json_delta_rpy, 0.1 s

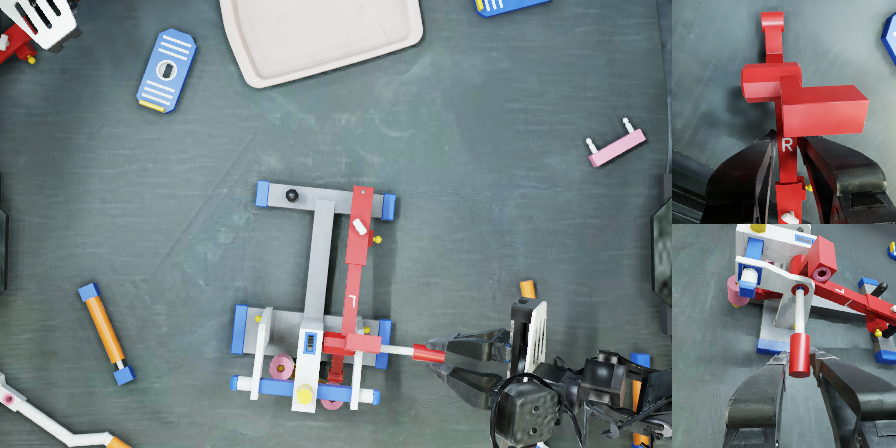R -108 -112 88, 13 87 -47, 97 -3 22, 15. L 280 304 34, 10 -15 -98, -82 -57 0, 13. Camera 3 6 871, 3 -2 -100, 0 -100 2

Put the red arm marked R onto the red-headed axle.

{"right": {"grip": 0.00}, "left": {"position": {"x": -0.7, "y": -1.4, "z": 15.7}, "rotation": {"roll": 0.1, "pitch": 0.0, "yaw": -0.8}, "grip": 0.00}}
